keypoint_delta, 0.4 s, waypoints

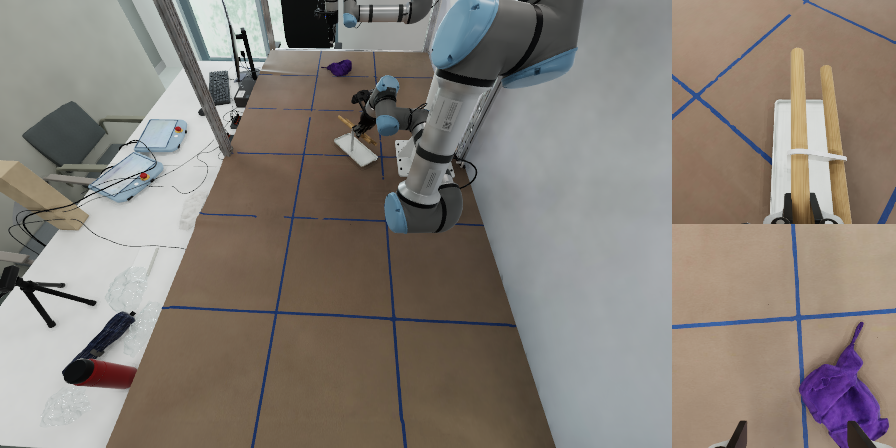R -25 725 1849, 1 100 -8, 12 7 99, 88. L 104 770 1032, -24 91 35, 82 0 58, 17. Camera 917, -1 82 57, 100 1 0

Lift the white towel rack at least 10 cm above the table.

L433424495522500499542500530
